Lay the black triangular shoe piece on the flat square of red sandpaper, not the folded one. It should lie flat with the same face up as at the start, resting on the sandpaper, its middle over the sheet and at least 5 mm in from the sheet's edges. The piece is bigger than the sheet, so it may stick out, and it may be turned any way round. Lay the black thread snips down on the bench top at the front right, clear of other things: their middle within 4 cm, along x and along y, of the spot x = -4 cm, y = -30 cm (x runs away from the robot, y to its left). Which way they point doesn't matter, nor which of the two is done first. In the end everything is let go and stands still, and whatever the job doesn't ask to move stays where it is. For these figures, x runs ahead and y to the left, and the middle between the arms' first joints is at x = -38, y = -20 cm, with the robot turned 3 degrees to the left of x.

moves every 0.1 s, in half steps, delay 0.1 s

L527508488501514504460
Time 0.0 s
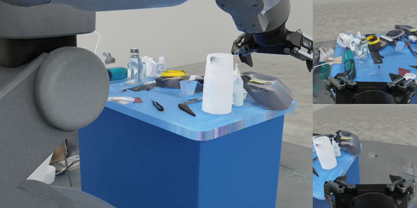C516 R559527431537558572586507450103e449489332 L433530545569557544553502415104e343489429

L552518475502526509460
L541514481502520506460e461486554
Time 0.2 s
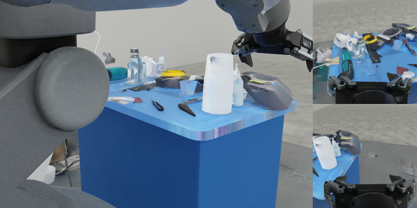C516 R559527431537558572586507450103e449489332 L436531544571558540547504412084e341489432

L543514479501522507460e457482567
L554522470503532513472
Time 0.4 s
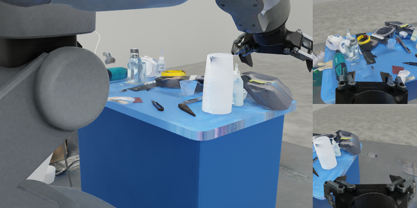C516 R559527431537558572586507450103e449489332 L441532542572559535540505409056e337488439

L561520470505536512485
L559518471502536512500
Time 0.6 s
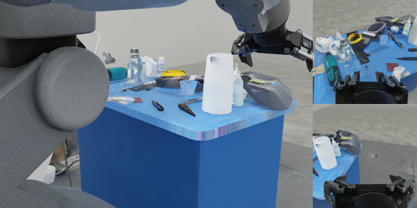C516 R559527431537558572586507450103e449489332 L447534539573562528528509405037e333488449

L556518473503536513500e481492626
L556516476505538512500e487486634
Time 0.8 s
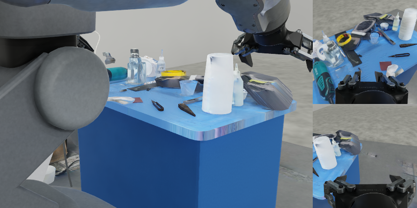C516 R559527431537558572586507450103e449489332 L454536536574565518515510402035e331487460

L552518475505538512500
L552518477503536513500
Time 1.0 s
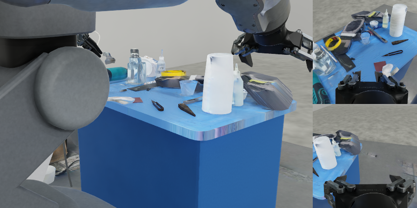C516 R559527431537558572586507450103e449489332 L460537533573568509501513401035e330486474

L552516477504536515500
L551514480506536513500
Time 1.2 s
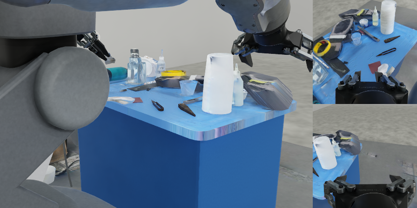C516 R559527431537558572586507450103e449489332 L465539530570572501487513402035e332485487

L550516479505536512500e545476627
L550516481505536512500e555480618
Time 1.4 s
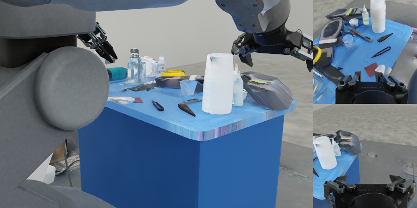C516 R559527431537558572586507450103e449489332 L471541527566575493473514405035e336484500

L548516483506538513500
L551514483506536513500
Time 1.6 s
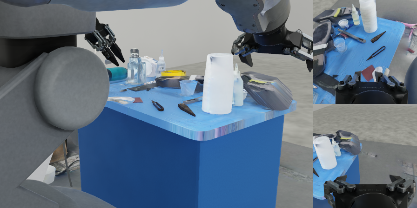C516 R559527431537558572586507450103e449489332 L476543525561578485460514409035e342482511

L552512484505536512500
L557510481503536510500
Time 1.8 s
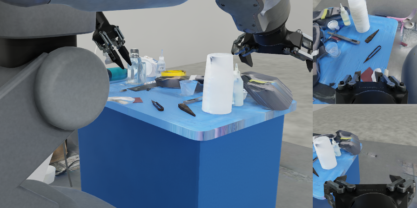C516 R559527431537558572586507450103e449489332 L481544522554581478447513416035e351485519

L557512483505534512500
L557512481505536512500
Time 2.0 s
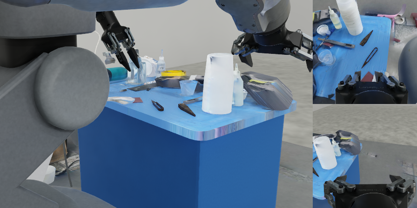C516 R559527431537558572586507450103e449489332 L487546519547584473436511424035e361488525

L558514479505536512500
L560514481505534512500
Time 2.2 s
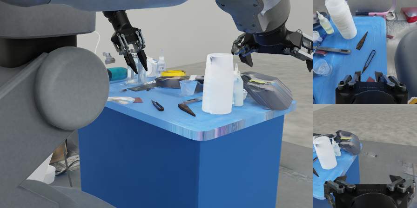C516 R559527431537558572586507450103e449489332 L492547517539586468426509434035e372490530

L561516480505536512500
L563518478505536512500e618476544
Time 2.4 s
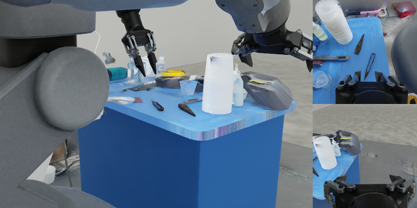C516 R559527431537558572586507450103e449489332 L499549513531588465417507445035e384491534

L563522475505532512500e617466540
L555524485506530510500
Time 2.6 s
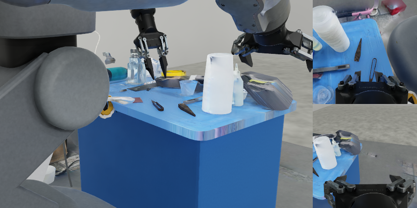C516 R559527431537558572586507450103e449489332 L505551510523590462410504456035e396490538

L538518489504520507500
L532516491502508506500e553476513
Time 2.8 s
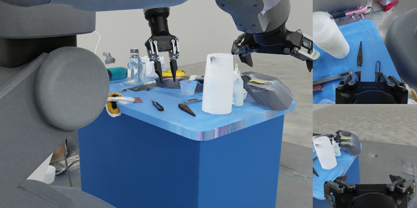C516 R559527431537558572586507450103e449489332 L511553507516591462406502465035e406488540

L528518490e541470515
L525516492503504503500
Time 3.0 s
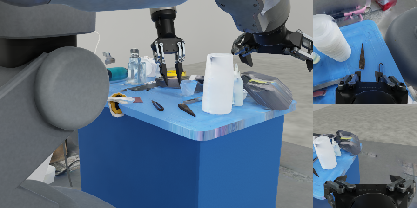C516 R559527431537558572586507450103e449489332 L514554506514591461405501468035e411486541

L513510497
L512508495
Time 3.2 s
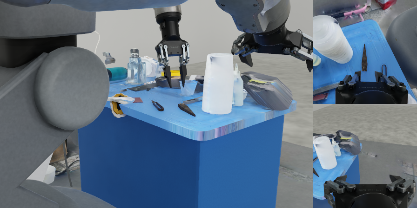C516 R559527431537558572586507450103e449489332 L516556505513592462405500469035e414485541

L512512495e514472514
L512512492e516466516
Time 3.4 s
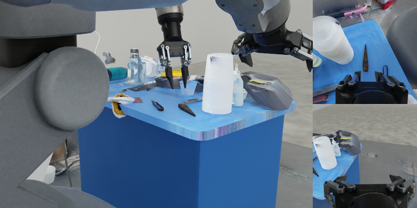C516 R559527431537558572586507450103e449489332 L517556504513591461405500469035e416484541

L507510505
L504506502
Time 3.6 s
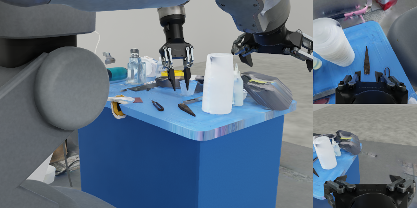C516 R559527431537558572586507450103e449489332 L518557504513592462405500469035e417481543

L506506498
L507508496e509480508
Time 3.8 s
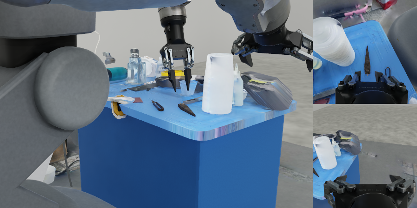C516 R559527431537558572586507450103e449489332 L519558503512592462405500469035e418480543

L509510495e512476511
L504508502
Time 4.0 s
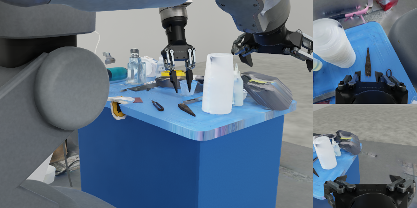C516 R559527431537558572586507450103e449489332 L520559502513591461405500469035e419479543

L503504500
hold
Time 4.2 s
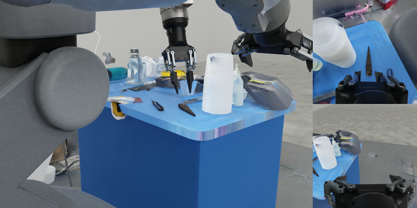C516 R559527431537558572586507450103e449489332 L520559503512592462405500469035e420478544

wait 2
L499514490
L499524483
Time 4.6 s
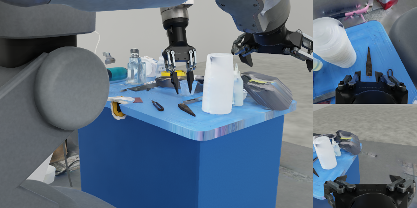C516 R559527431537558572586507450103e449489332 L520560502513592462405500469035e420478544

L495528478
L497516487
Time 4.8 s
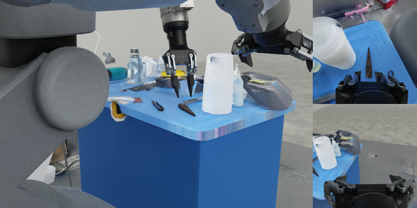C516 R559527431537558572586507450103e449489332 L520562501513592462405500469035e421479543

L498514491
L501516492e505492503
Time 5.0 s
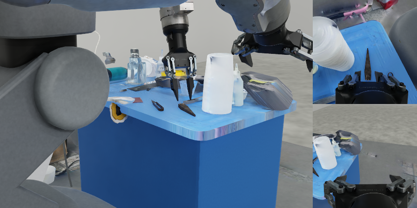C516 R559527431537558572586507450103e449489332 L520563500513592462405500469035e421480543

L499518490e505492503
L499514498
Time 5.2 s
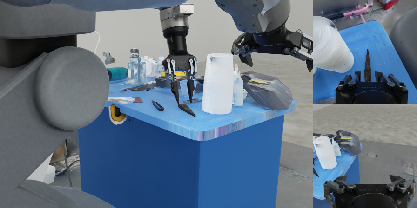C516 R559527431537558572586507450103e449489332 L520565498513591462405500469035e421479543

L500508500
L500508497
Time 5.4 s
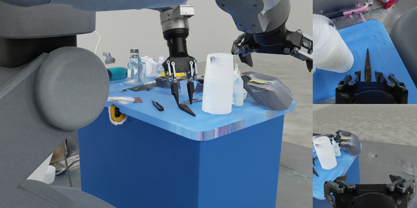C516 R559527431537558572586507450103e449489332 L520566498512592462405500469035e422479543

L500512494
L499514493
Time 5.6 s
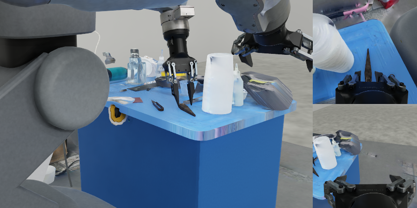C516 R559527431537558572586507450103e449489332 L521567498513592462405500469035e422480542

L499510496
L497506497
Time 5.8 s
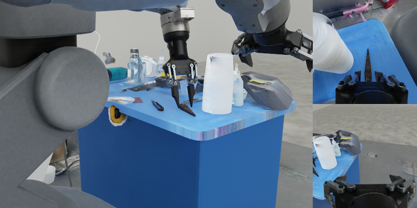C516 R559527431537558572586507450103e449489332 L521568498512592462405500469035e422480542

hold
hold
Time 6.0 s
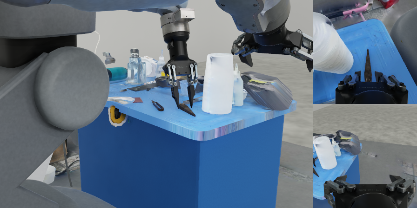C516 R559527431537558572586507450103e449489332 L521568497512592462405500469035e422480542

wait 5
L500500500500500500464
L500500500500500500464
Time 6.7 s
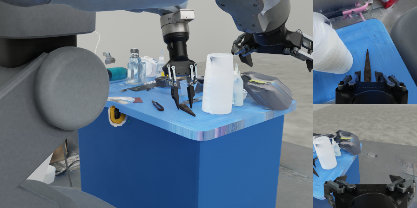C516 R559527431537558572586507450103e449489332 L520568497512592462405500469029e422480542

L500500500500500500477
L500500500500500500483
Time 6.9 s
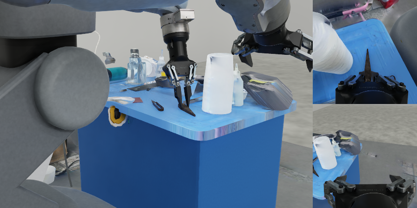C516 R559527431537558572586507450103e449489332 L520568497512592462405500469017e422480542

L500500500500500500483
L500500500500500500483
L500484500
L501470502
